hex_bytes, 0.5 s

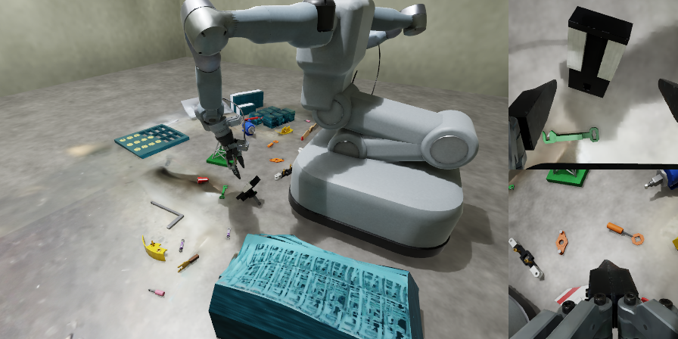R 300 432 1510, -60 77 -22, -5 24 97, 0. L -48 605 918, 36 93 -3, -16 3 -99, 81. Camera 770, 0 54 84, 100 -1 0

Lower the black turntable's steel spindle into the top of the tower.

800800800800800800FFF82A7868BA702802A2630C
